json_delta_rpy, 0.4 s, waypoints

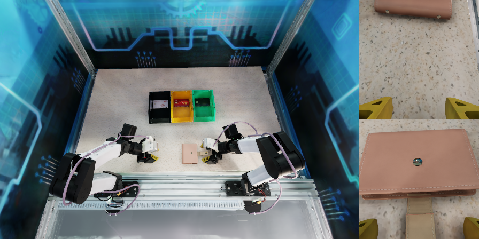R 174 -111 13, -1 82 -57, 100 -1 -3, 65. L 159 123 45, -1 -78 -62, -100 -5 8, 40. Camera -166 0 942, 50 1 -86, 0 -100 -1

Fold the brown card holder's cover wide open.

{"right": {"position": {"x": -1.0, "y": 5.7, "z": 0.6}, "rotation": {"roll": 2.3, "pitch": -0.9, "yaw": 1.5}, "grip": 0.71}, "left": {"position": {"x": 7.6, "y": 4.7, "z": 17.4}, "rotation": {"roll": -3.4, "pitch": -4.6, "yaw": -1.6}}}
